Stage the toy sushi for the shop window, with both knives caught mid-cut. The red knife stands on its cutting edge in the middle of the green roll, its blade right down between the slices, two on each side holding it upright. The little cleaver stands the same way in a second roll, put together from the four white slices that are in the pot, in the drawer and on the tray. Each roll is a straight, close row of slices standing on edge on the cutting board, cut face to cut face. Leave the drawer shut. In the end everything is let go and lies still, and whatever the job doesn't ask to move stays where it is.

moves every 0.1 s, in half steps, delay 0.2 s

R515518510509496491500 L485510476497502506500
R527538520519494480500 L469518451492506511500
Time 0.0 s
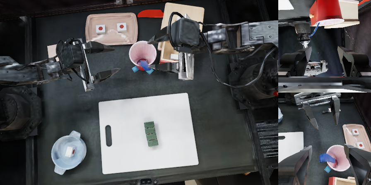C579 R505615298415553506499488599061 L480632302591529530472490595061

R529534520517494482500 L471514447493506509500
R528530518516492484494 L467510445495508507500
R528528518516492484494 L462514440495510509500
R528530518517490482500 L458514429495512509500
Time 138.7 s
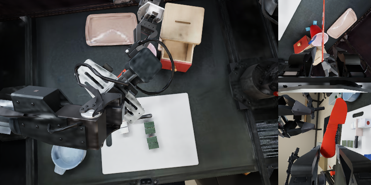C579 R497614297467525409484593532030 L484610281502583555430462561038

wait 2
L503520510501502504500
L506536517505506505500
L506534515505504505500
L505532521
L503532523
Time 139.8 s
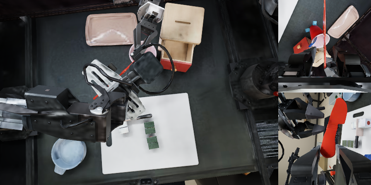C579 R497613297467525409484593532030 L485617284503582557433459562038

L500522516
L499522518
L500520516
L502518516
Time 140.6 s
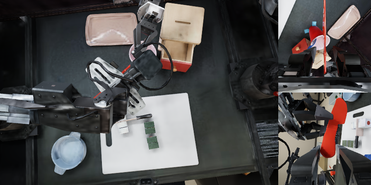C579 R497613297467525409484593532030 L485620287503582557433459562038

L499508508502498502476
L499506508500498502494
L499508508500498502494
L499508508500498502494
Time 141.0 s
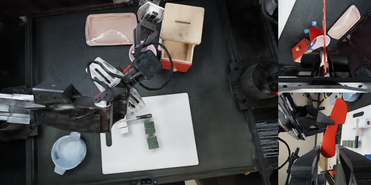C579 R497614297466525409484593532030 L485621287503582557433459562006

L499508506
L499504506
L499506504
L500504502
L500504502
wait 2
R498498498498500502520
R498498498498500500520
R500498498498500500517
L501496496
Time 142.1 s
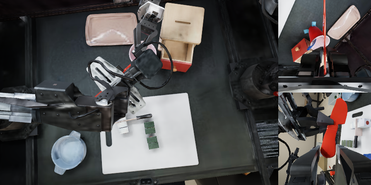C579 R497613297466524409484594531046 L485622288502582557433459562006

L501496496
L503494496
R500504498 L503494494
R509498521 L503496496
R516492543 L503496496
R526486570505506495500 L501496496
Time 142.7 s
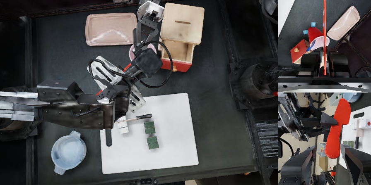C579 R497613297467524409484594531048 L485622288502582557433459562006

R530484589507514491500 L501496496
R524490574507516491500 L501498494
R538492530511514481495 L504506486499514508495
R554496490512514469495 L508516475497528518495
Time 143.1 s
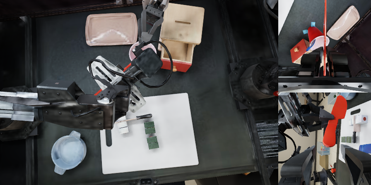C579 R501611307465528411489594533048 L485622288501582557433458562006

R562506460514514462493 L509524465495538523495
R558514448516512460495 L512532459495540523495
R540514461512506473500 L508524471496526516495
R538518459516506474495 L506528469497526518495
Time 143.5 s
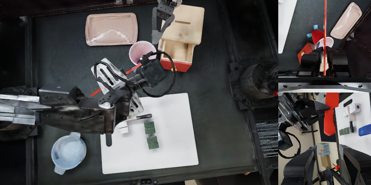C579 R509610303465539415508592539042 L486623285502583555448454572006

R543522456521510469495 L507534467497532522495
R548522446527512464492 L510538461497538524495
R548522444529512464494 L510538459495540523495
R548524450533514468492 L508536459495540523495
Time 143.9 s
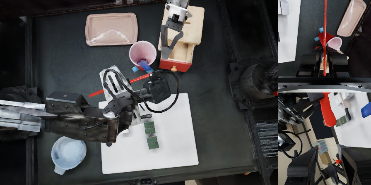C579 R516611294470554421526584548036 L487627280503585553467451581006

R545526456534516473495 L507536463495540523495
R540522459535518479492 L507534463495540523495
R538522463535518481494 L507532465497542524495
R534522471535520485494 L507532465495542523495
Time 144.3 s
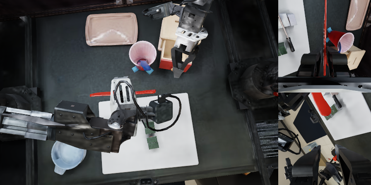C579 R524613283476572435544568559027 L489632274504587550495451587006

R532524474534520489500 L507530465495542521495
R527522478531522494500 L507530467495540521495
R525520479529522496500 L505528466495540521495
R522520485526522500500 L505528466493540519495
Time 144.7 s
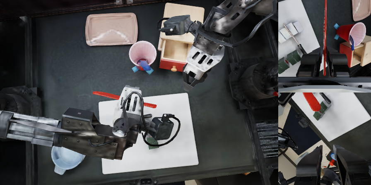C579 R530614275476585453556551565020 L491636269504589546524454585006

R520522487526522504500 L507524467493542519495
R516522488523522507500 L506526469493542519495
R514520490523520509500 L506526471493542519495
R511518493519520511500 L506524471493542517495
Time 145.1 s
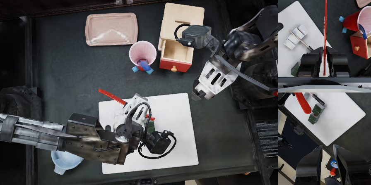C579 R535615269469590470565543563020 L492640264504591542554462576006

R509520495516520512500 L506522469493542517495
R507520497514518516500 L506520471493542517495
R505520497512518518500 L506520471494542515495
R503516496509516520500 L508520473492542515495
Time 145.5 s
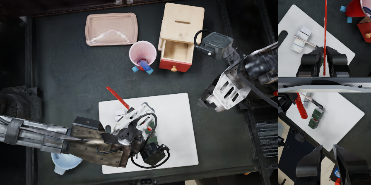C579 R539615266459589481568544559020 L493644260504592538575472559006

R502518498507514519500 L508520473492542515495
R500518498505512519500 L506520473492544515495
R500518498503512519500 L508518473492542513495
R495518503504508513500 L506516473492542513495
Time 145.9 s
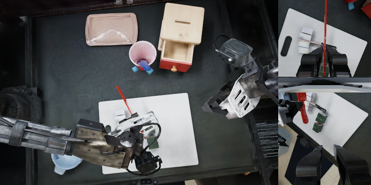C579 R541616263446583486567552553020 L494647257505594533591482538006

R491516505505504505500 L506520473494544513495
R488516510508502501500 L506514475492544511495
R488516510506502499500 L504516474492544511495
R490518511507502497500 L503516476492542511495
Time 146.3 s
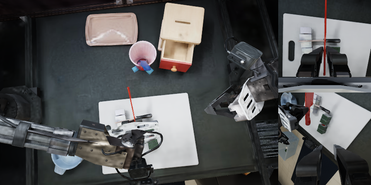C579 R542615262441580487565557550020 L495649254506596529599490513006

R491518509507502497500 L501518478492542513495
R491514509506502499500 L501520478492544513495
R493510507 L501518476492544511495
R497504504 L503516478493544509495
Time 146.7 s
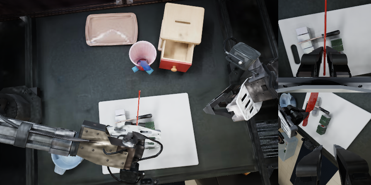C579 R542617263441580488565556551020 L496651251506597525599496489006

L499518480492544511495
L497518481492544511495
L499518482492544511495
L498518484493542509495
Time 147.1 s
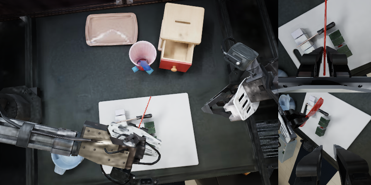C579 R541617263441580489566555552020 L497653247507598519591501458006

L498520486493542509495
L497516492495526505495
L496510497495510503495
L496508499
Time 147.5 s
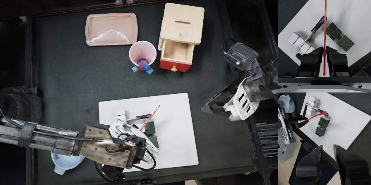C579 R541617263441580490566555552020 L498654245508599515578503437006

L496508501
L496506499
L496506499
L494506499
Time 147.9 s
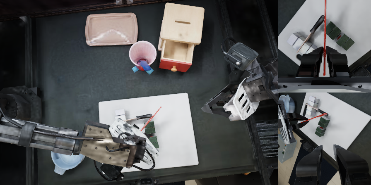C579 R541618263441580490566555552020 L498654245508599514577503436006

L496506499
hold
hold
hold
